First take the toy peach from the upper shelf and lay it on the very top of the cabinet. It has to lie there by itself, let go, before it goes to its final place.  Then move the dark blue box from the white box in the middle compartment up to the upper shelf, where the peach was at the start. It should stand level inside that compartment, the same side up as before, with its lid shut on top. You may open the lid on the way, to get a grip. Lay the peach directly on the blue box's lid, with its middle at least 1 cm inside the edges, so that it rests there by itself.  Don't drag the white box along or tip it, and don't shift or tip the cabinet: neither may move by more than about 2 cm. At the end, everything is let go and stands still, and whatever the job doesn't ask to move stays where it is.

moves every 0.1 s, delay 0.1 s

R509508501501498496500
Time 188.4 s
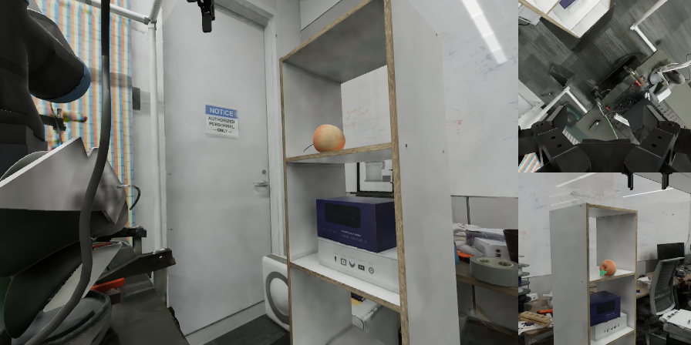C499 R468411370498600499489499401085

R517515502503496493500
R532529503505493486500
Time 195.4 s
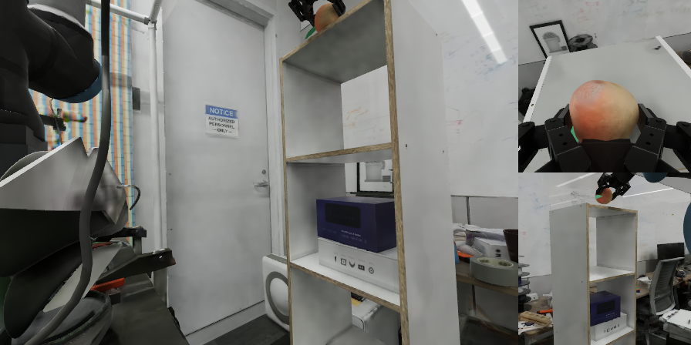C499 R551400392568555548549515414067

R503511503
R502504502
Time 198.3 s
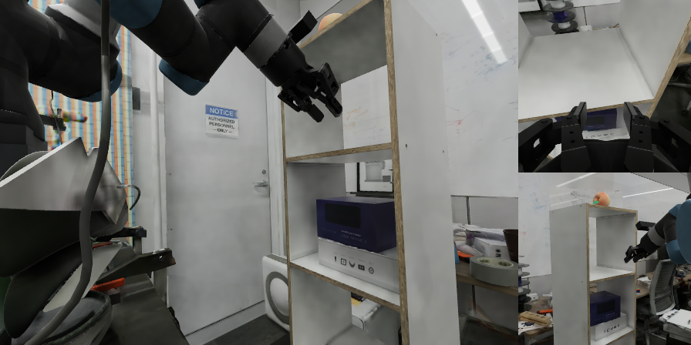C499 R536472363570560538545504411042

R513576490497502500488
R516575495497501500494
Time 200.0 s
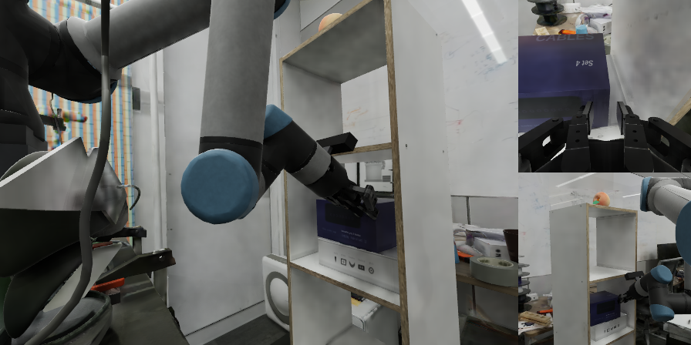C499 R555521368573559535543500410028

R504490503501500498500
R503482502503500495500
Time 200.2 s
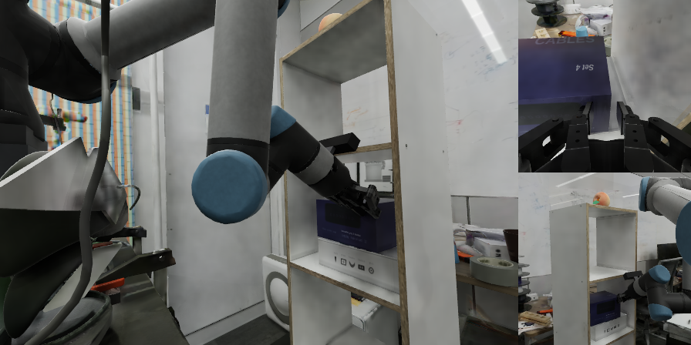C499 R557521369573558535543500410028

R504478502504500492500
R506474503505500490500
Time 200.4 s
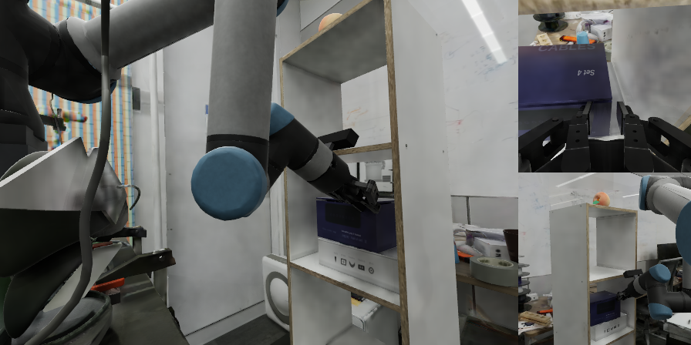C499 R557517370575555536543500410028

R507474503505500490500
R507477503504500491500
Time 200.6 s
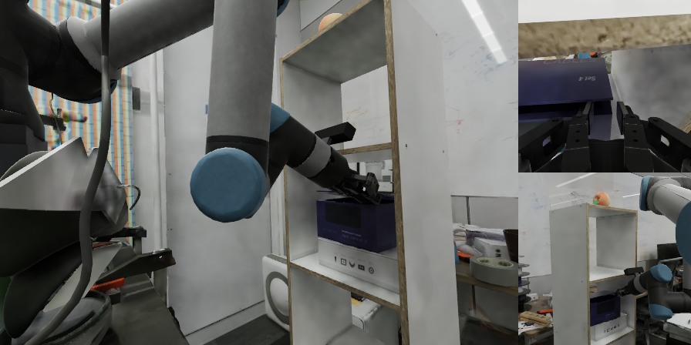C499 R558513371579549538543500410028

R507479502504500492500
R504489501502500496500
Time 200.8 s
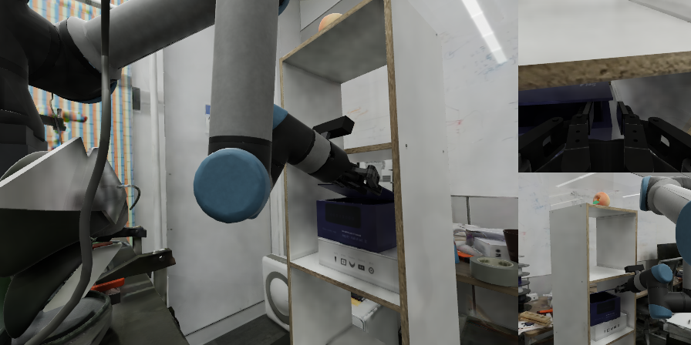C499 R559509371581543539543500410028

R502495500
hold
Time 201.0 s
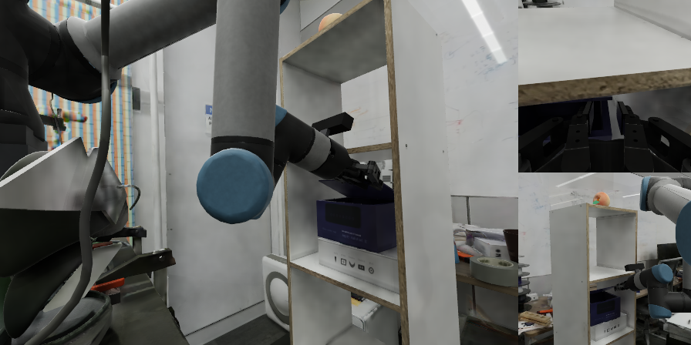C499 R560507371582541539543500410028

hold
hold
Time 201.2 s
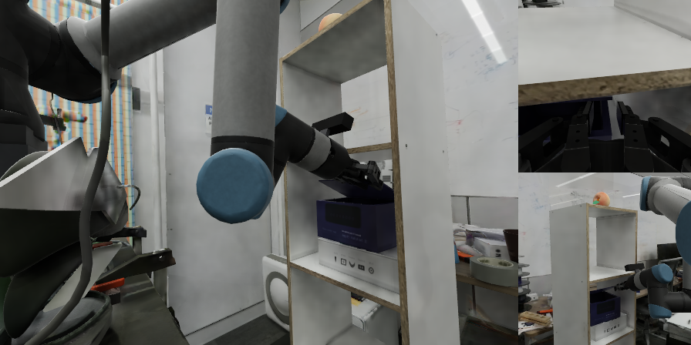C499 R560507371582541539543500410028

hold
R502509501
R504518502
R510523506
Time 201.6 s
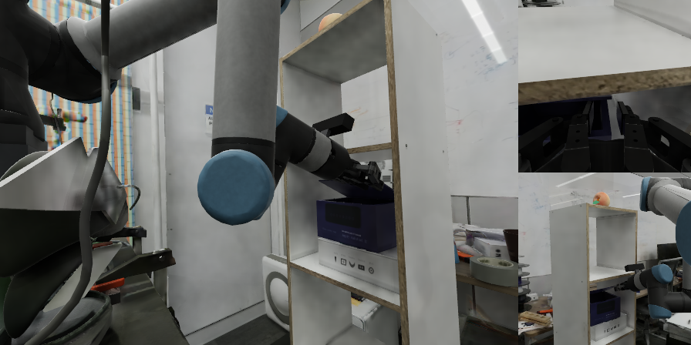C499 R561508371582541539543500410028

R514520509
R515518511
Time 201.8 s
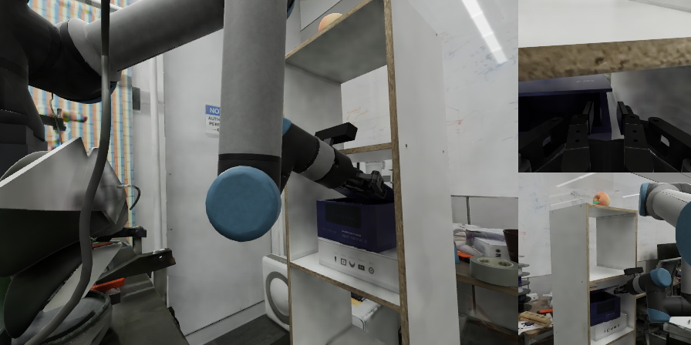C499 R563513373582541539543500410028

R514517510
R508512506
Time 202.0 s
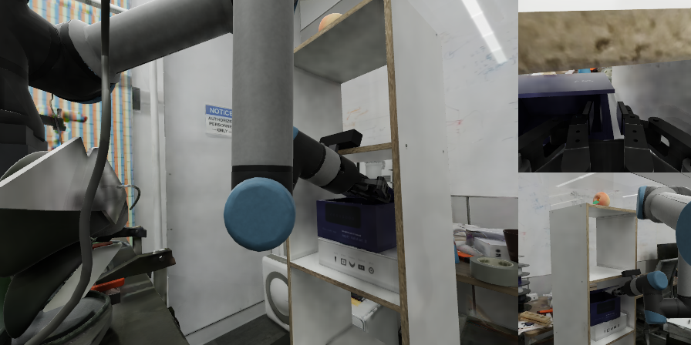C499 R566515375583540539543500410028

R503507503
R498504501
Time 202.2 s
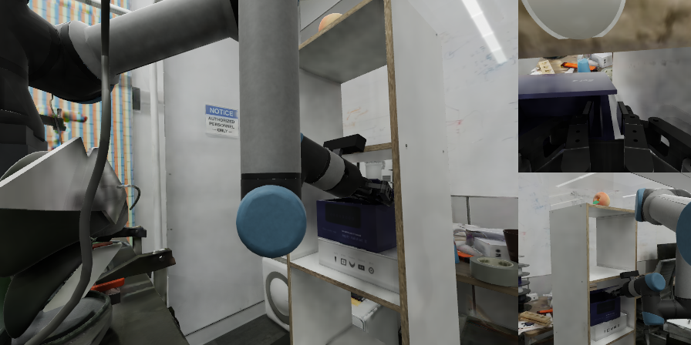C499 R567516375583540539543500410028

R498504501
R499502501
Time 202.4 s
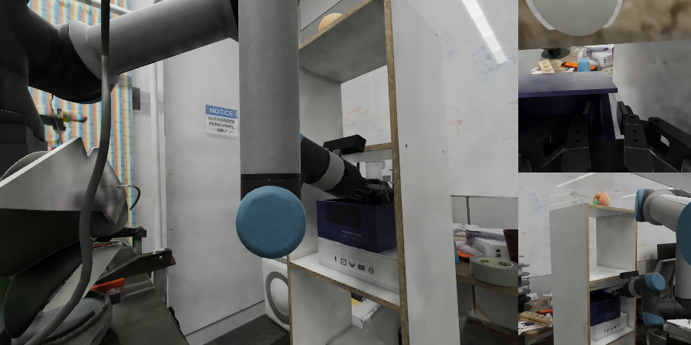C499 R567516375582541539543500410028

hold
R500501501500500500472
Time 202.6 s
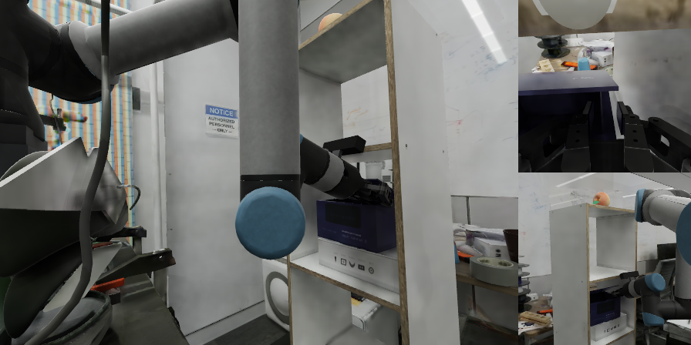C499 R567517375582541539543500410028

R500501500500500500472
R501500500500500500473
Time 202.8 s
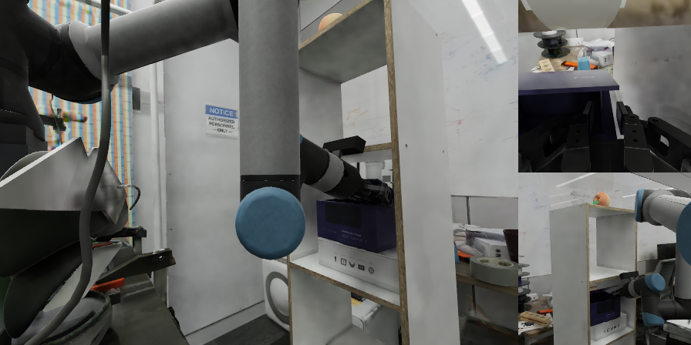C499 R567517375582541539543500410020

R500499500500500499487
R500500500500500499494
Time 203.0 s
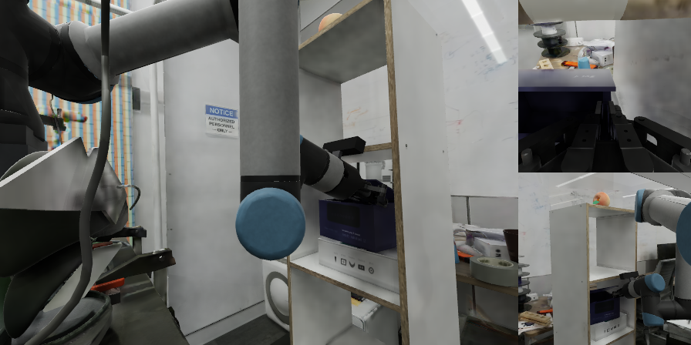C499 R567517375582541539543500410006

R500500500500500500494
R497490498500500500494
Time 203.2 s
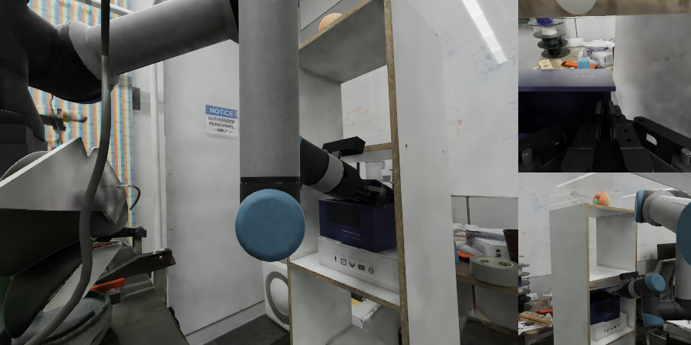C499 R567517375582541539543500410006

R494481496
R492476495
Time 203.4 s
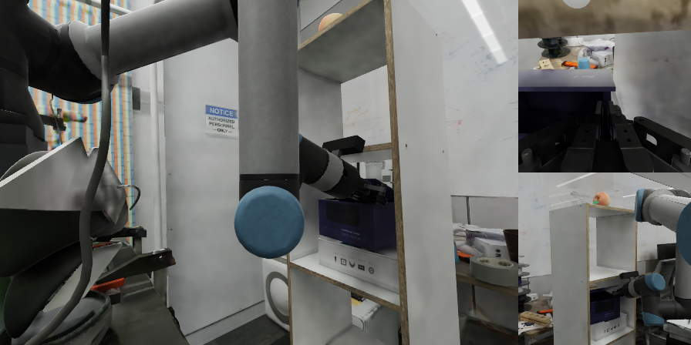C499 R566516375582541539543500410006

R493478495
R496485497
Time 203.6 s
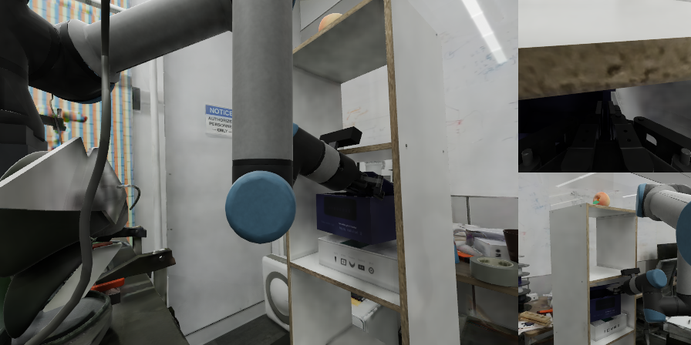C499 R565512374582541539543500410006

R500491498
R502496499
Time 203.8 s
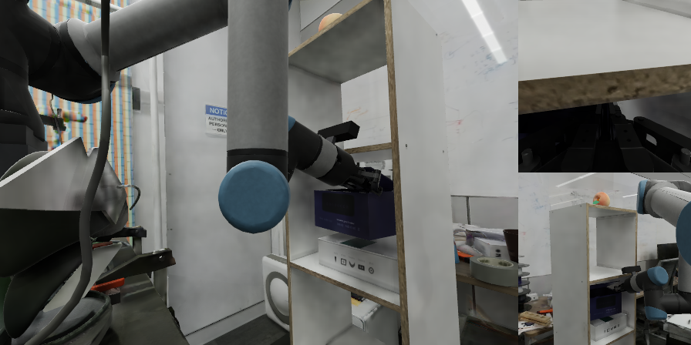C499 R564510374582542539543501410006

R502496499
R501496499
R501496499
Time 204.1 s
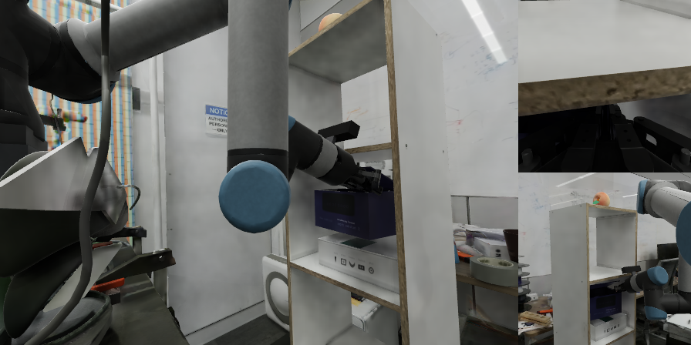C499 R564510374582541539543500410006

R501497499
R501498499
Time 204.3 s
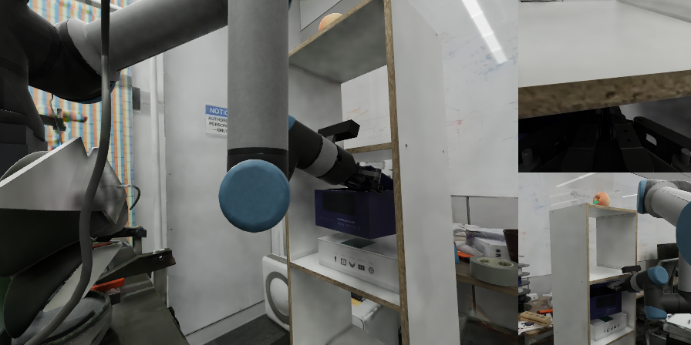C499 R564509374582541539543500410006

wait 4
R490498493499499502494
R479496487497498504494
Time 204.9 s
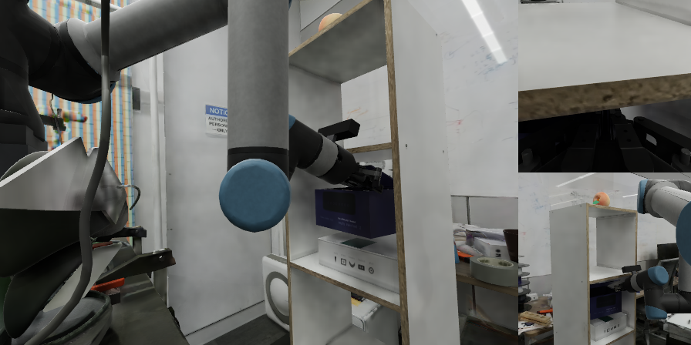C499 R564509374582541539543500410005

R462494476495496508494
R453493471494494511495
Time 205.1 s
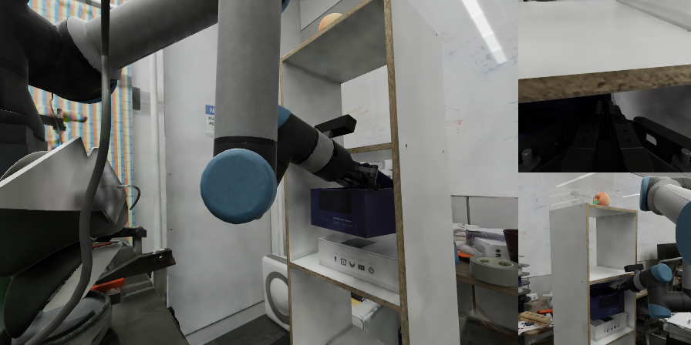C499 R559508371580544540545499411005

R446492466494493512495
R445492466493493512495
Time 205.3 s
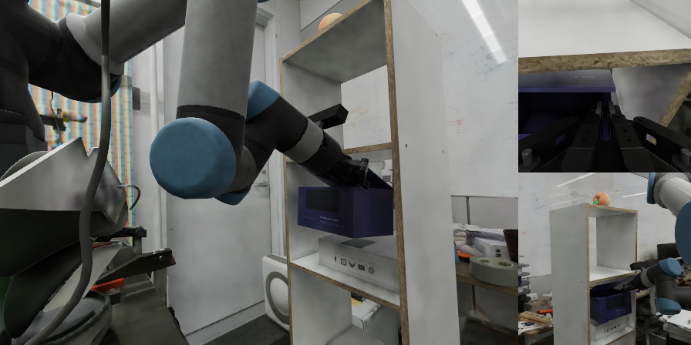C499 R550506365576551541548499412005

R445490466493494512495
R446486466494494512495
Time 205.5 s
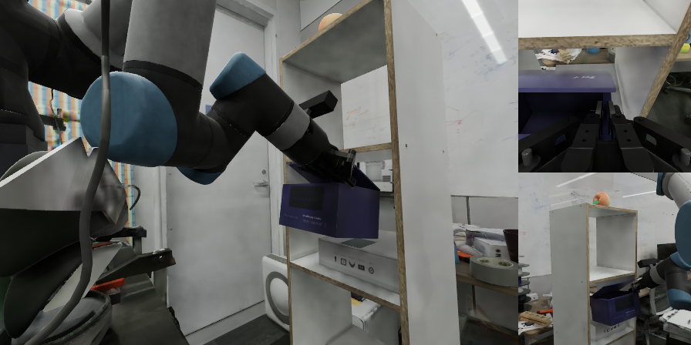C499 R540504359570558542552498415005

R455470472497495508495
R464456478499495504495
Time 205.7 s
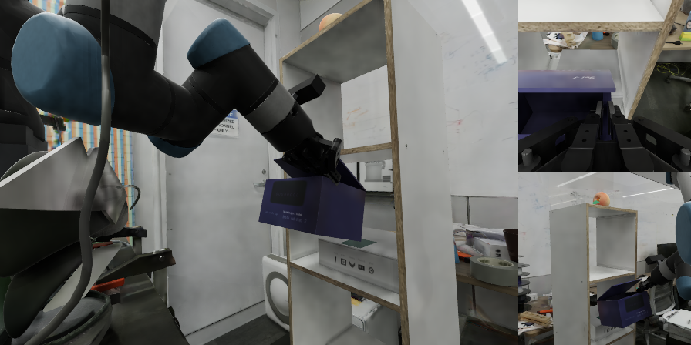C499 R530501352564564542555499417005

R480442489502497499495
R490437495504499496495
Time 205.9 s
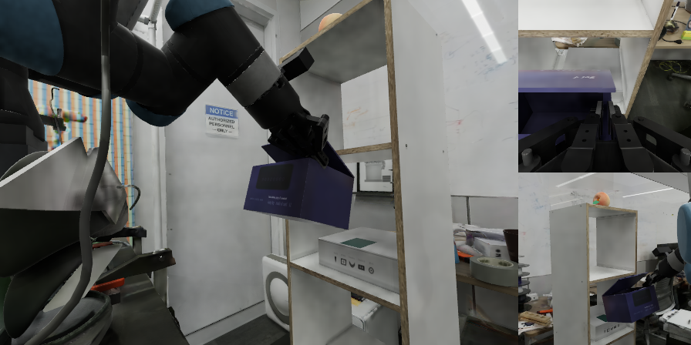C499 R525492349562565543558499418005

R497433500505500494495
R498433501505500494495
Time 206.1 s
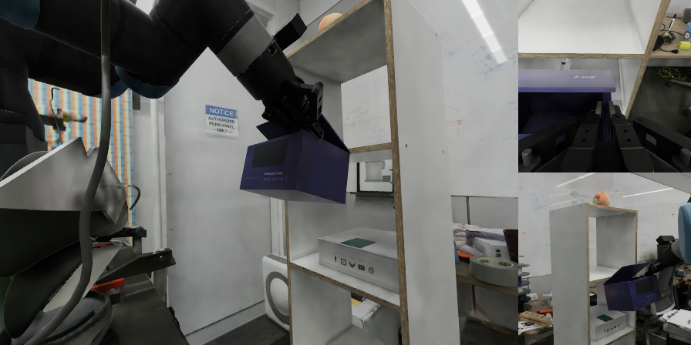C499 R524480348564562545558499419005

R501434503506500494495
R505436506506500494495
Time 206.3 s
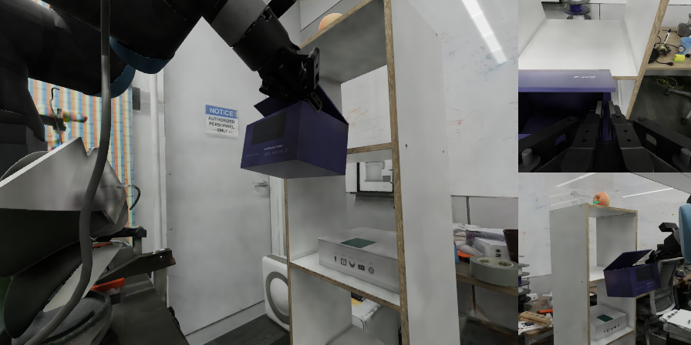C499 R524467348567557547558499419005

R521454517506500494495
R536472527505500494495
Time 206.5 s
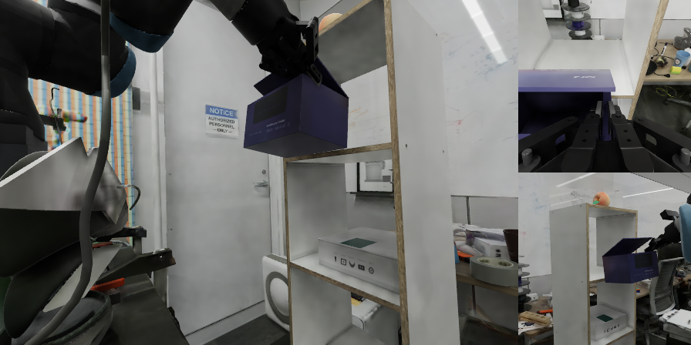C499 R526452350570551549558499419005

R547496536505500496495
R548507537504500497495
